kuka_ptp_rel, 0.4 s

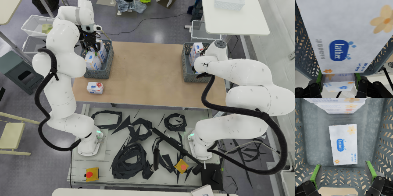R joints 10 -10 -9 -147 -2 144 -5, 468 -400 76, 14 2 -99, 15 -99 0, 82. L joints -11 23 12 -86 0 80 9, 535 414 159, -49 5 -87, -12 -99 1, 55. Camera -221 -24 1069, 42 2 -91, 4 -100 0

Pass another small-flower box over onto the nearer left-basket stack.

R: PTP_REL {A1 -0.04, A2 0.92, A3 0.00, A4 -0.38, A5 0.24, A6 1.47, A7 -0.33}
L: PTP_REL {A1 0.17, A2 0.14, A3 -0.01, A4 0.42, A5 -0.20, A6 -0.06, A7 -0.03}
L: GRIP(15.9)
